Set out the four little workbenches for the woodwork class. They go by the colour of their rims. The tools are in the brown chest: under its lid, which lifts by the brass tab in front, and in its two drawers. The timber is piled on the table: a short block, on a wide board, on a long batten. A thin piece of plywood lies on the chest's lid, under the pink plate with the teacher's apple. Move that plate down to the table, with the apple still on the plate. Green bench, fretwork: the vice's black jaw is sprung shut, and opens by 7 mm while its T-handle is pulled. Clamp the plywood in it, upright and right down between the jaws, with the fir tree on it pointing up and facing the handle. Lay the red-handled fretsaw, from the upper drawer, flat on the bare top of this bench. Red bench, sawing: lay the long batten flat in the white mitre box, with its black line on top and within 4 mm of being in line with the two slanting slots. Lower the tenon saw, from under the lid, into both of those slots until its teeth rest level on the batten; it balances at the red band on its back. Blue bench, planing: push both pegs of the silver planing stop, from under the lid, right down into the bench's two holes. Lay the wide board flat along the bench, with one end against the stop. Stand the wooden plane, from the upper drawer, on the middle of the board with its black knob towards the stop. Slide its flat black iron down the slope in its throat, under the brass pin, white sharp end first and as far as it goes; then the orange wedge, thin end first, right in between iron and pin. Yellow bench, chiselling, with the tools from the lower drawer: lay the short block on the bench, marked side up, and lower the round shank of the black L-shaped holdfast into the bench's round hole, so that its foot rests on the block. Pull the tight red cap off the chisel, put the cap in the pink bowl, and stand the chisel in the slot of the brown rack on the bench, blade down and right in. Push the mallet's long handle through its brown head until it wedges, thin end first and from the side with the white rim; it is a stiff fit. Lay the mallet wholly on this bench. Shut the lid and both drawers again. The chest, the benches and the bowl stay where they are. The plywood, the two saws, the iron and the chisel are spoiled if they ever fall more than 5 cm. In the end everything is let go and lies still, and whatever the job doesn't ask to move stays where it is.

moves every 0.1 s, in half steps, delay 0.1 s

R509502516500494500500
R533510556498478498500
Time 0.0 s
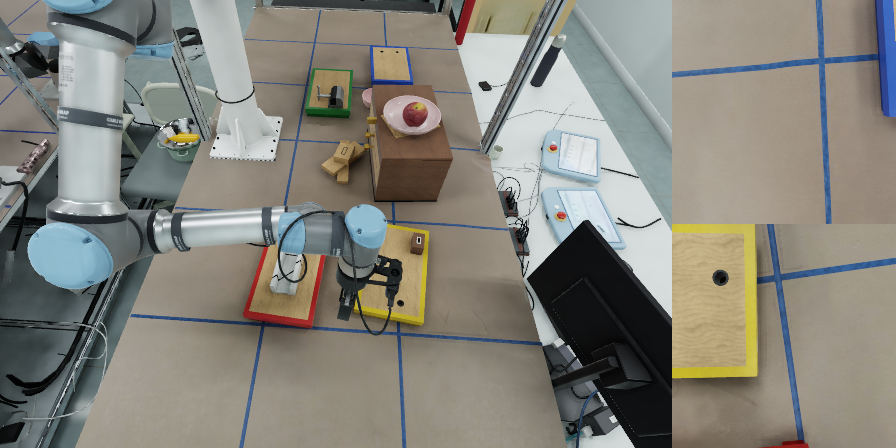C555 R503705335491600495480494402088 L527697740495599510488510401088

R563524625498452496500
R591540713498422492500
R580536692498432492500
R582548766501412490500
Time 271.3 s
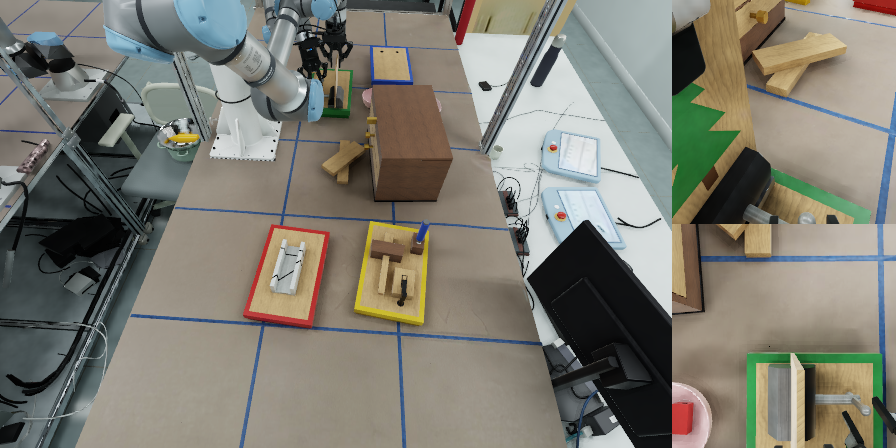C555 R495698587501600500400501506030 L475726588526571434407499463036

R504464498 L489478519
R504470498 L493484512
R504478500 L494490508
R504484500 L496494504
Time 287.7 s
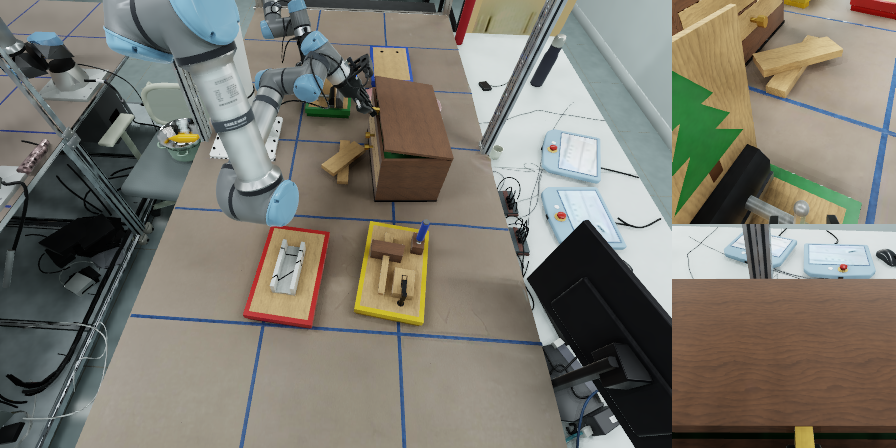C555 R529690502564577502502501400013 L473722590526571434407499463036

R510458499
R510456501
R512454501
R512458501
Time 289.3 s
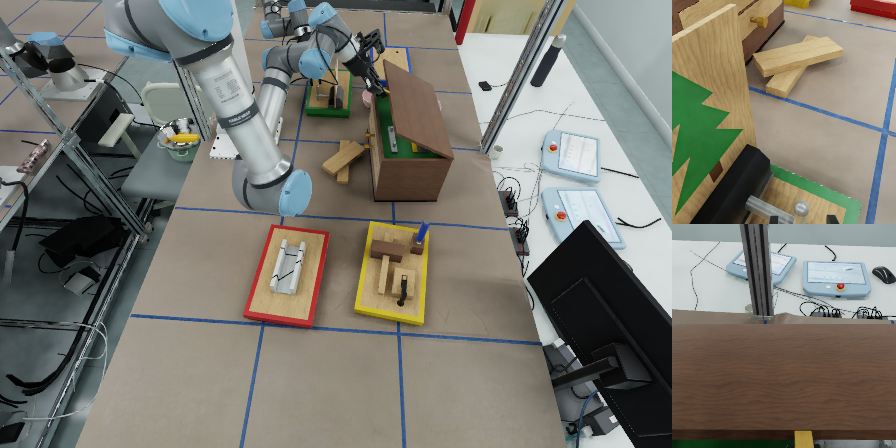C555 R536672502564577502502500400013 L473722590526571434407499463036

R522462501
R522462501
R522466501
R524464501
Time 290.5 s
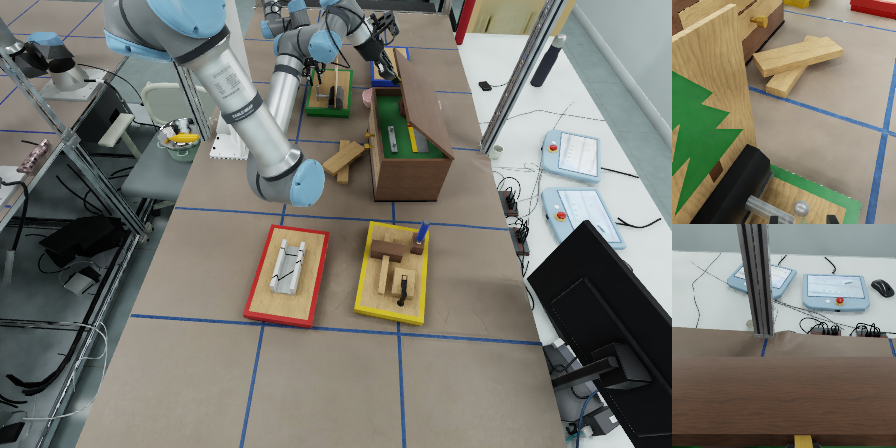C555 R544660502564577502502501400013 L473722590526571434407499463036

R528468503
R530468502
R528472503
R530470502
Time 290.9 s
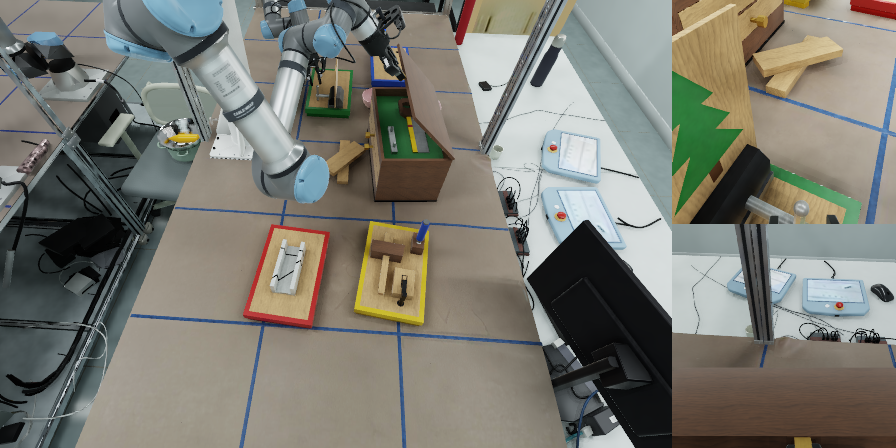C555 R548656502564577502502500400013 L473722590526571434407499463036

R532470502
R530472502
R532472502
R532472502
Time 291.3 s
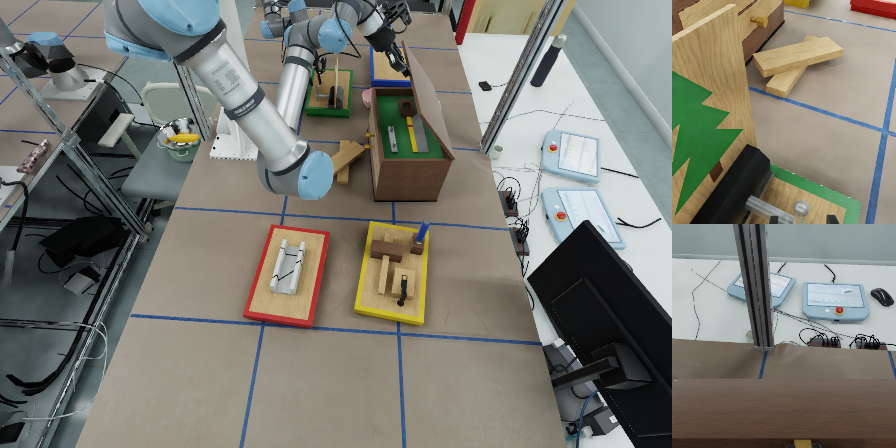C555 R552653503564577502502501400013 L473722590526571434407499463036

R530474502
R532474502
R534474502
R532476502
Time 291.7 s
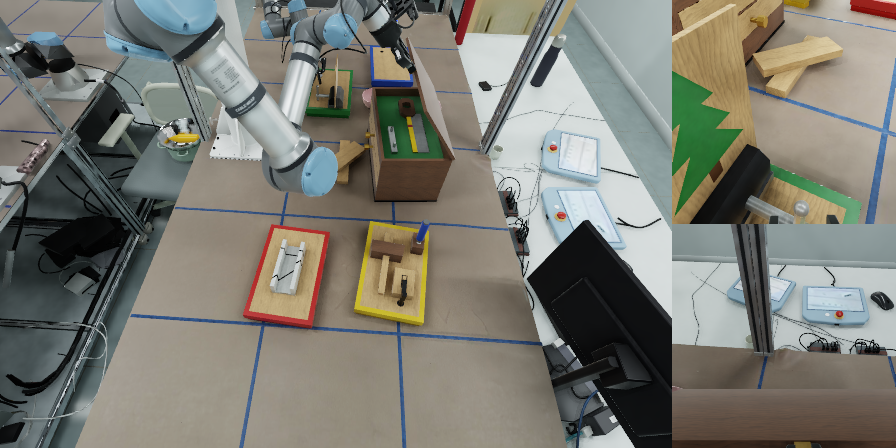C555 R555650503564577502502500400013 L473722590526571434407499463036

R534476502
R536476502
R534478502
R536478502
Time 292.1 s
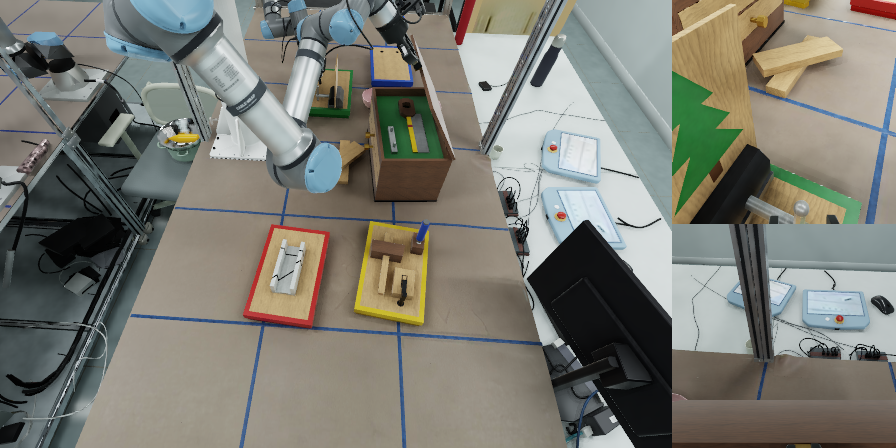C555 R559647503564577502502500400013 L473722590526571434407499463036

R538478502
R536480502
R538480502
R540480502
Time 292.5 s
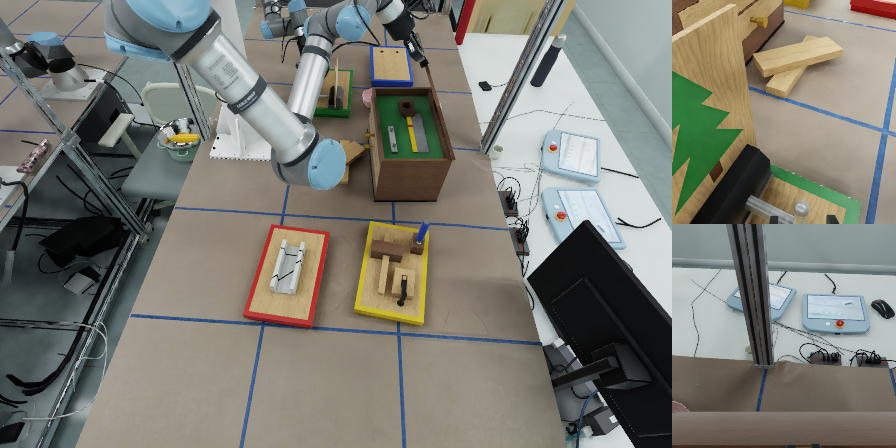C555 R564645503564577502502501400013 L473722590526571434407499463036

R536482502
R538482502
R538482502
R536484502
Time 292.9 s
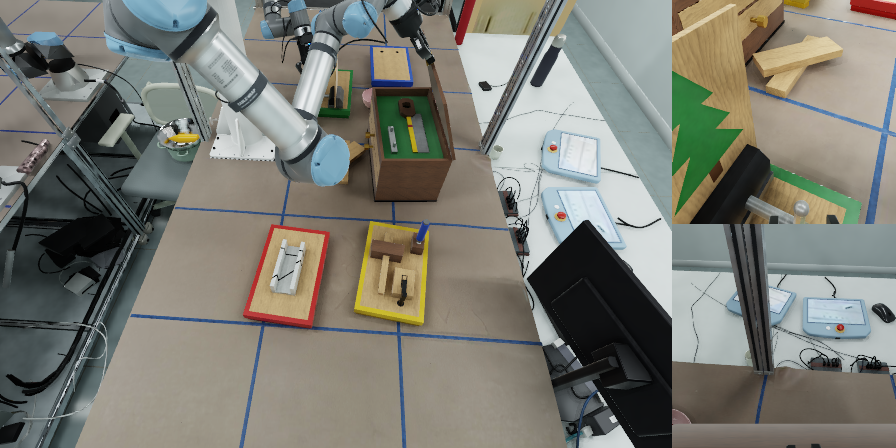C555 R568643503564577502502501400013 L473722590526571434407499463036

R538484502
R540484502
R538486502
R540486504
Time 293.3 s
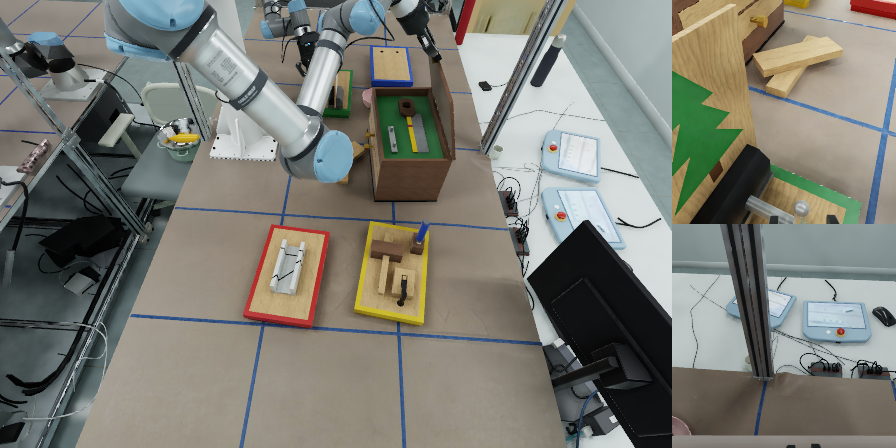C555 R573641503564577502502501400013 L473722590526571434407499463036

R542486504
R538488502
R540490504
R540490504
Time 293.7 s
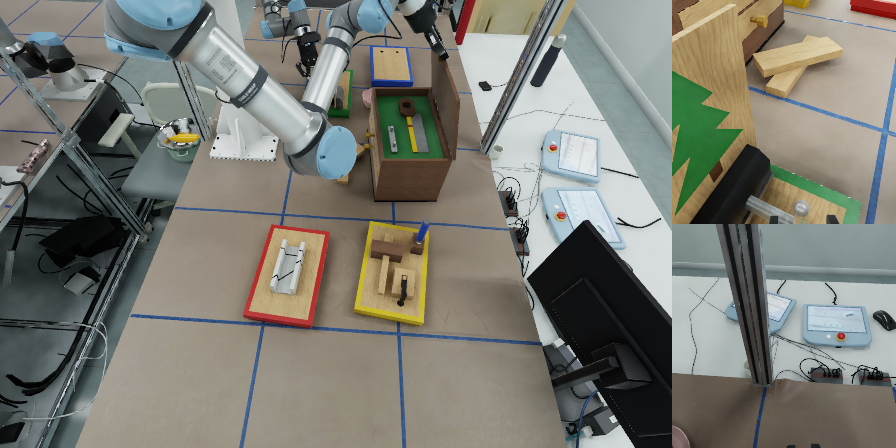C555 R578640503564577502502500400013 L473722590526571434407499463036

R538490504
R540492504
R542492504
R538492504
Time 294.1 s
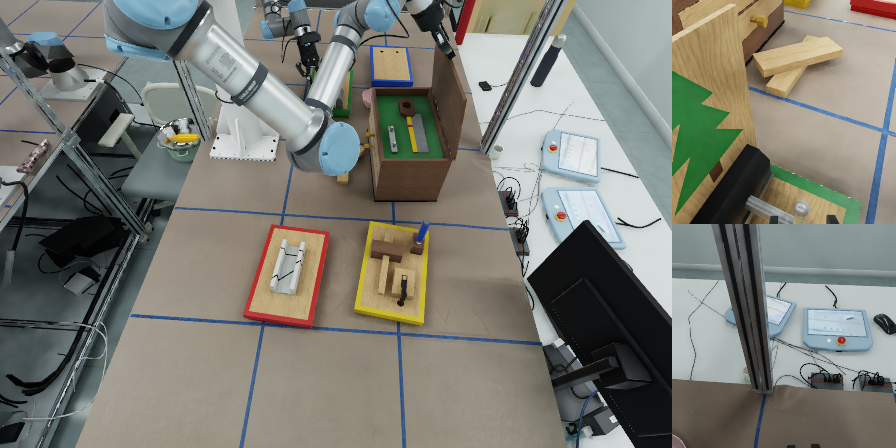C555 R583639503564577502502500400013 L473722590526571434407499463036

R540494504
R542494504
R538496504
R538496504
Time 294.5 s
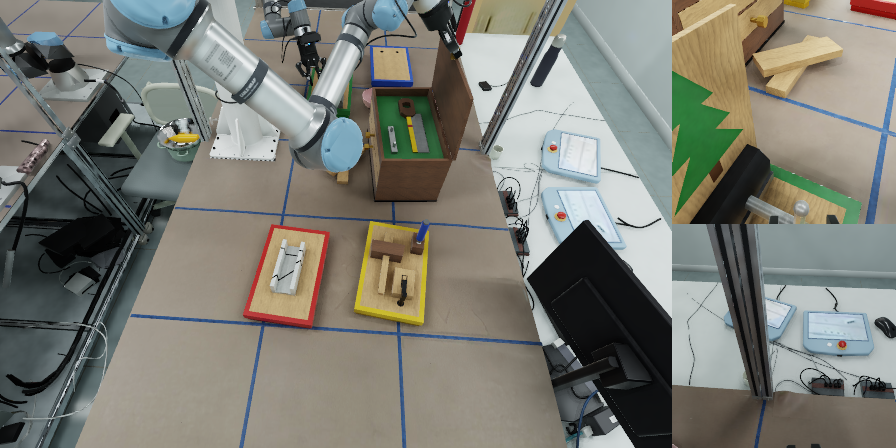C555 R588638503564577502502500400013 L473722590526571434407499463036

R538496504
R538498504
R536498504
R534498504
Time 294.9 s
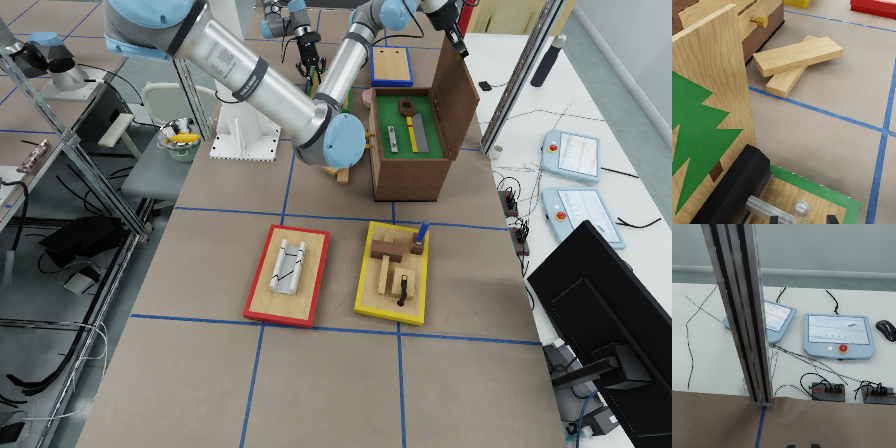C555 R592638503564577502502500400013 L473722590526571434407499463036

R532498502
R530500502
R522500503
R520500503
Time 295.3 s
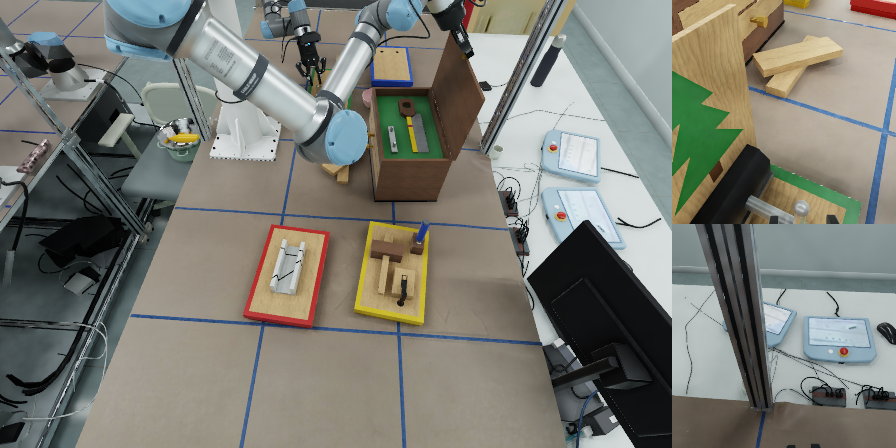C555 R596638504564577502502501400013 L473722590526571434407499463036

R518500503
R518500503
R518500503
R516500503
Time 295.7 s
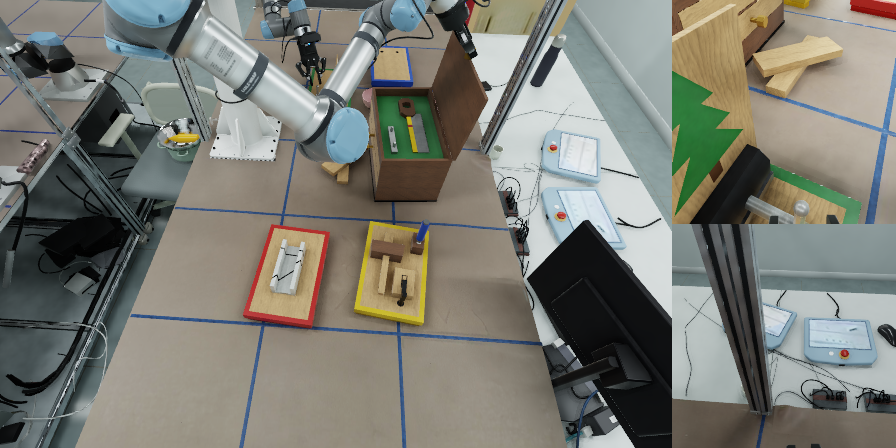C555 R599639504564577502502501400013 L473722590526571434407499463036

R516500503
R514500503
R512500503
R510498503
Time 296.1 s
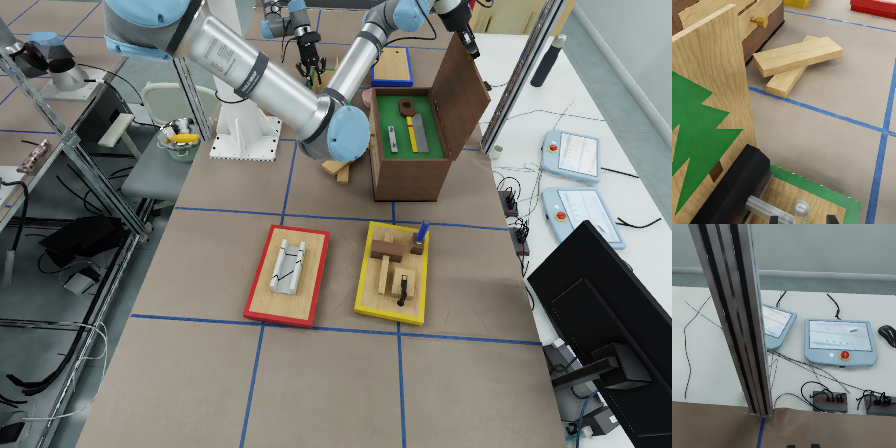C555 R601639504564577502502501400013 L473722590526571434407499463036

R510498503
R508498504
R508498504
R508498504
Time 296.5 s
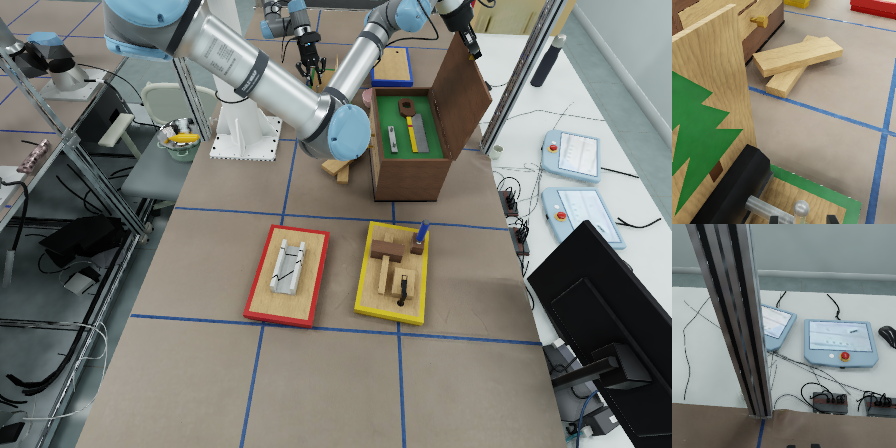C555 R602639504564577502502500400013 L473722590526571434407499463036

R508498502
R508498504
R508498504
R508498504
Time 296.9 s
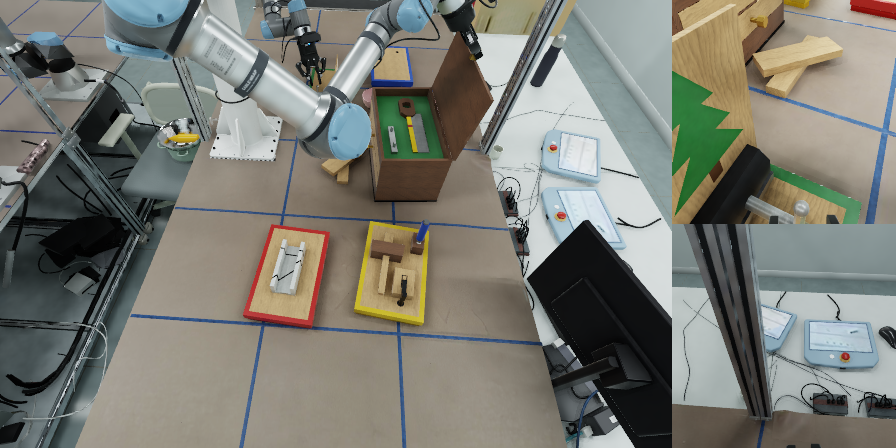C555 R603639504564577502502500400013 L473722590526571434407499463036

R508498504
R508498504
R506498502
R504498502
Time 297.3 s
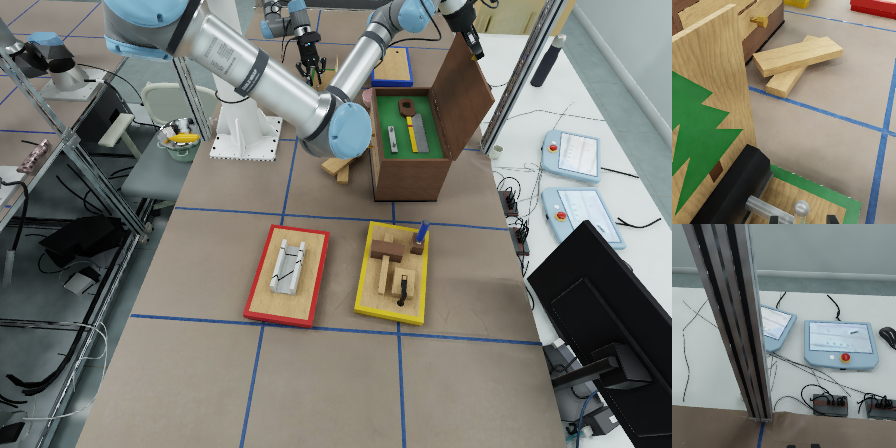C555 R604639504564577502502500400013 L473722590526571434407499463036

R502498502
hold
hold
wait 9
R500498502500500500527
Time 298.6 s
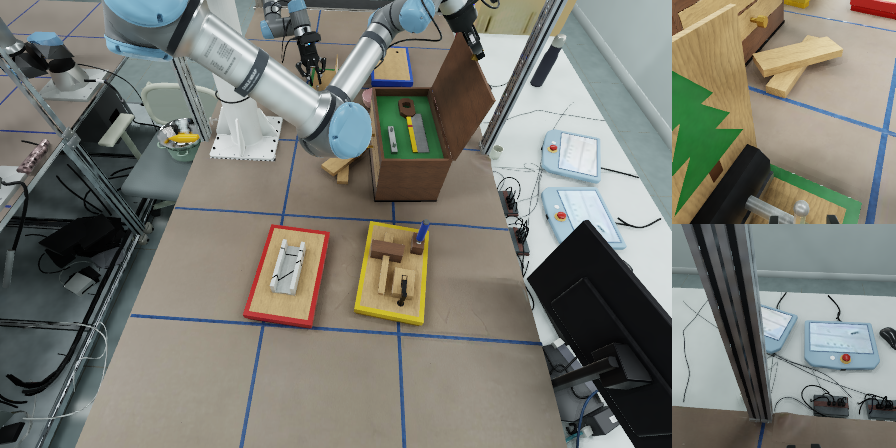C555 R604639504564577502502501400013 L473722590526571434407499463036

R500498502500500500527
R500498502500500500527
R500498502500500500527
R500504496498500502517
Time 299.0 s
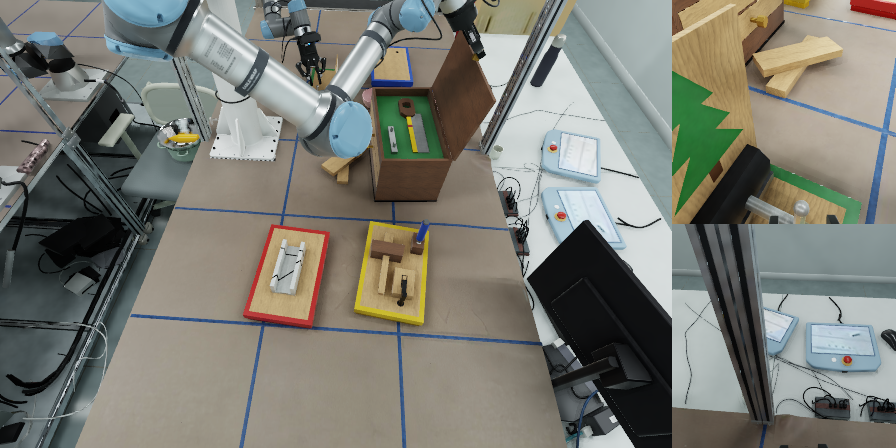C555 R604638505565576502503501400030 L473722590526571434407499463036

R500508494
R500508494
R500508496
R500504496
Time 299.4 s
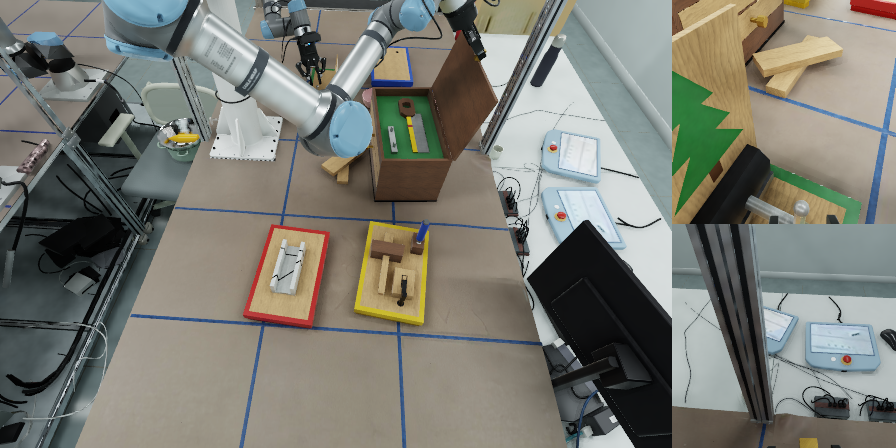C555 R604638504564577502503500400040 L473722590526571434407499463036

hold
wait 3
R492492500
R486484501
R478474499
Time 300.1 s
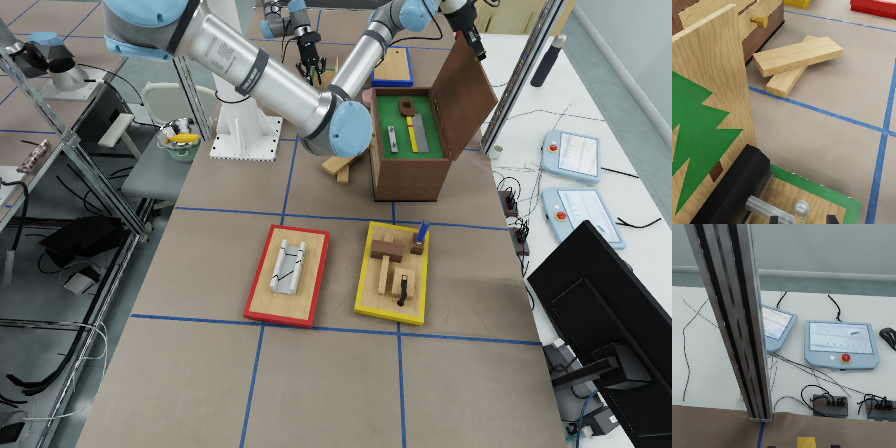C555 R604639504564577502503500400040 L473722590526571434407499463036

R474466499
R476468499
R480464499
R484460501
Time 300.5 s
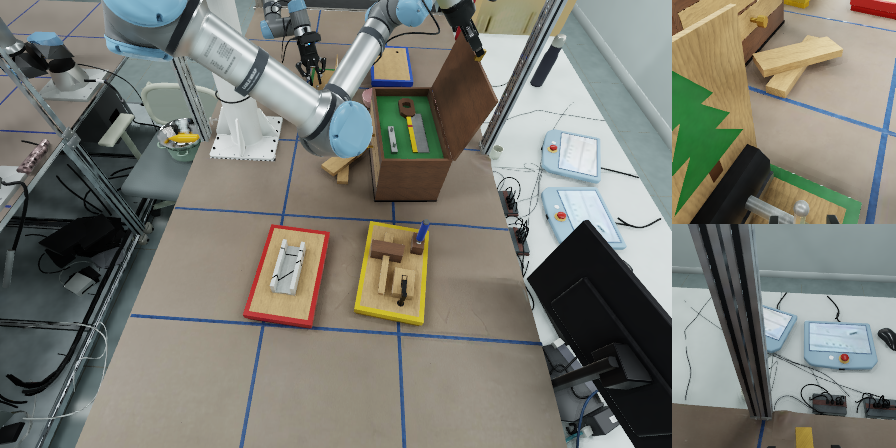C555 R601635504564577502503500400040 L473722590526571434407499463036

R490462501
R492456504
R496454504
R496464504
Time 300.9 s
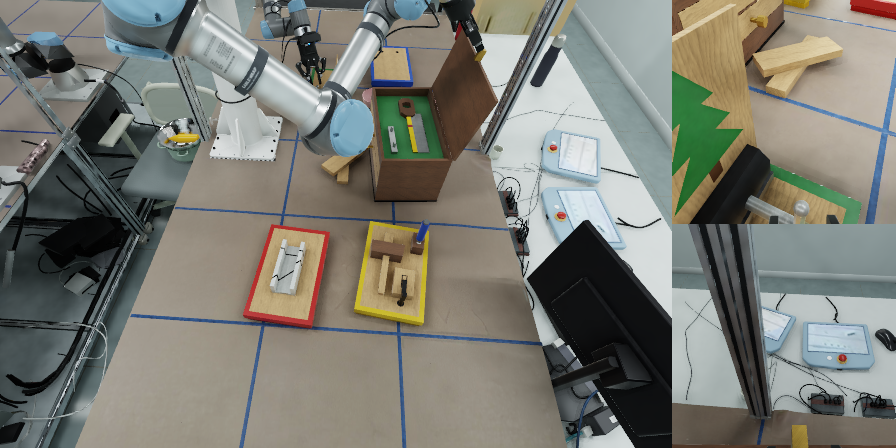C555 R600631503564577501502500400040 L473722590526571434407499463036

R498472504
R498482504
R498488504
R498492504
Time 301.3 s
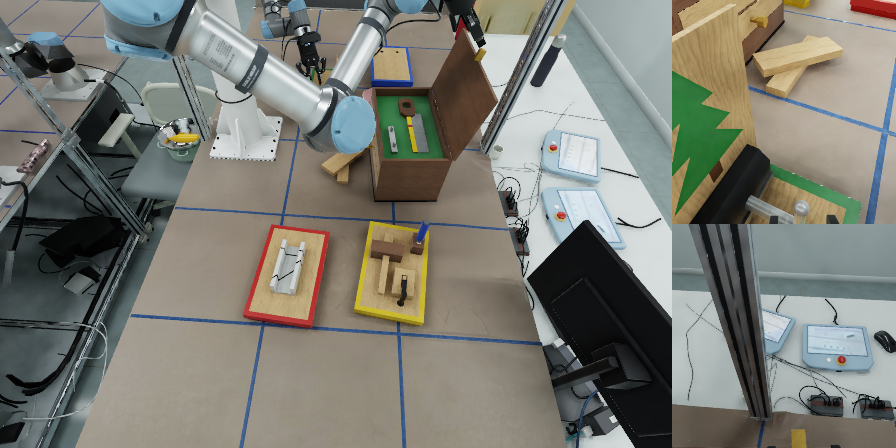C555 R600628503564577501502500400040 L473722590526571434407499463036

R498494504
R498494504
R500496504
hold
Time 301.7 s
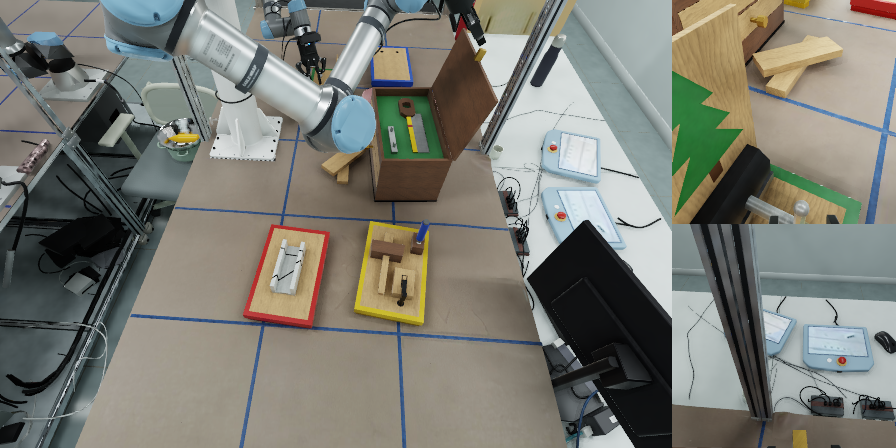C555 R600628504564577502503500400040 L473722590526571434407499463036

hold
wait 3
R500508498
R496520494498492502500
R489542487494484506500
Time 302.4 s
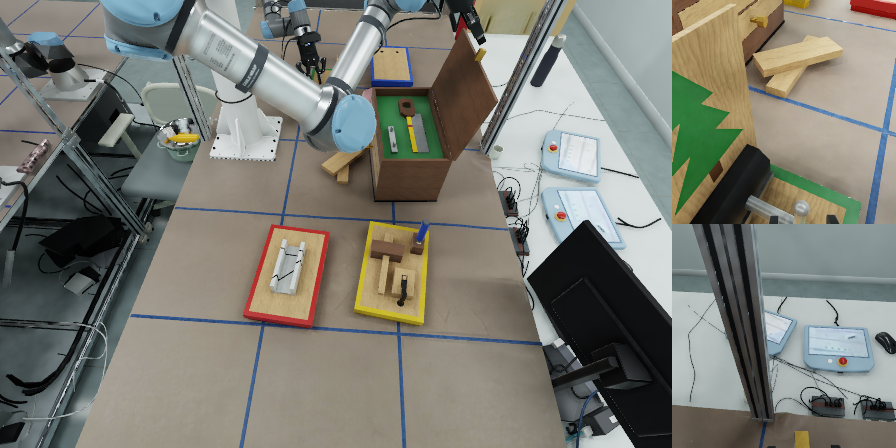C555 R600627504564577502503500400040 L473722590526571434407499463036

R483570479489472513500
R472596469485460517500
R462620462481450521500
R451638452479438523500
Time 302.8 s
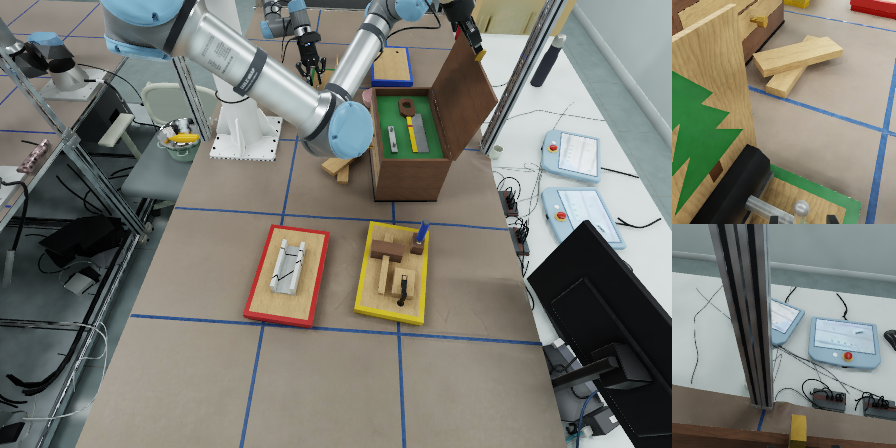C555 R598634502560580505513497401040 L473722590526571434407499463036

R439654443479428525500
R427662436479420525500
R412668429481412525500
R398668423485406525500
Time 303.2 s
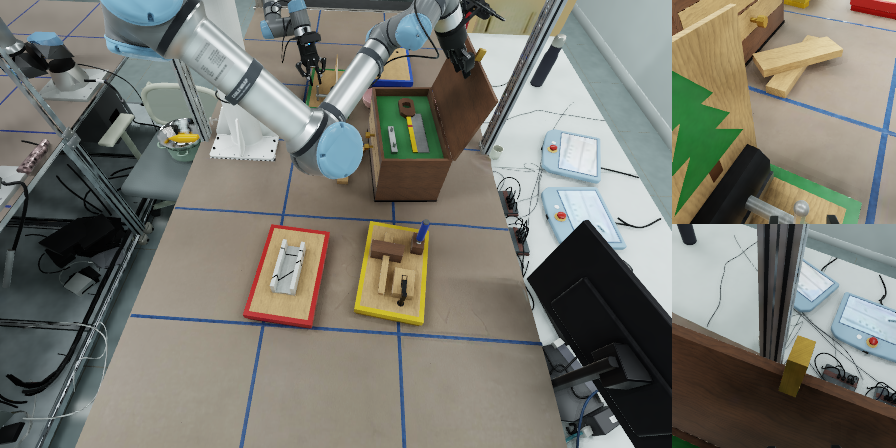C555 R592652496549586513541491409040 L473722590526571434407499463036

R386664420487402523500
R375656416493400520500
R367644415497400516500
R363632415501402514500
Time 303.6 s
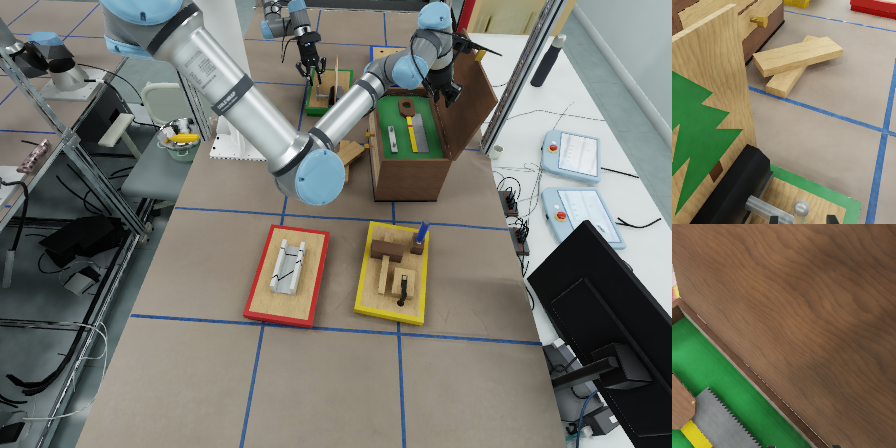C555 R579672487532591525574492433040 L473722590526571434407499463036

R361618415505404512500
R364602419509410510500
R368586425510418507500
R378570430512428505500
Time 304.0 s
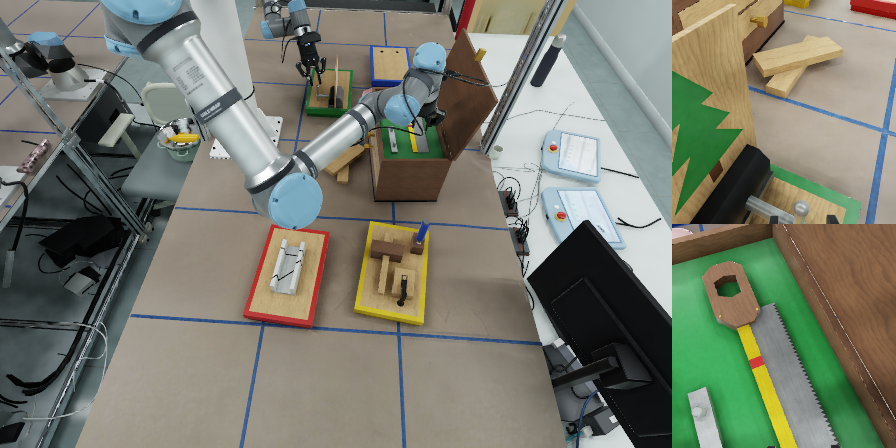C555 R563687477515592535595497468040 L473722590526571434407499463036

R393556440512438503500
R411542451510450501500
R434528463508464502500
R457518476506476500500
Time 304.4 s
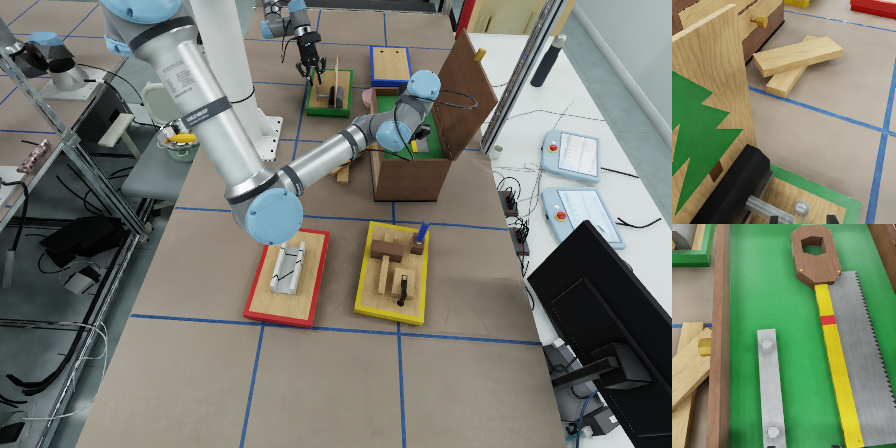C555 R550694470503591542600500494040 L473722590526571434407499463036

R475510487504486500500
R486506493502494500500
R494502496
R496502498
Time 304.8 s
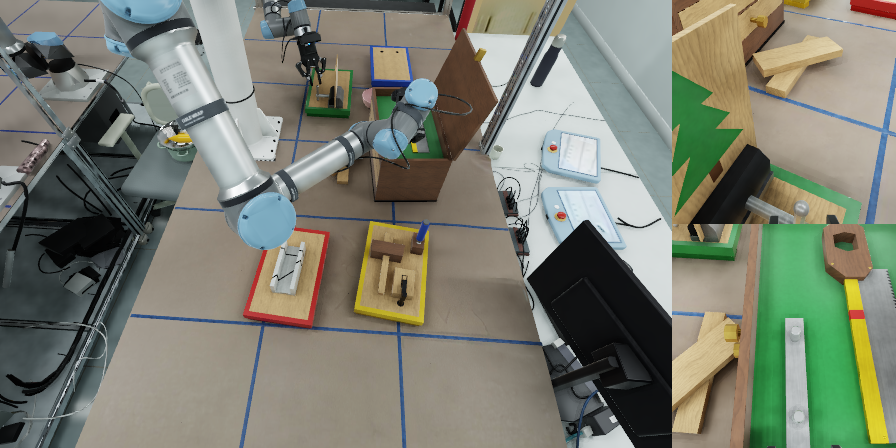C555 R546696468499590544600500502040 L473722590526571434407499463036

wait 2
R498502508
R499504520
R499506528
R500510536
R500510536
R502516532
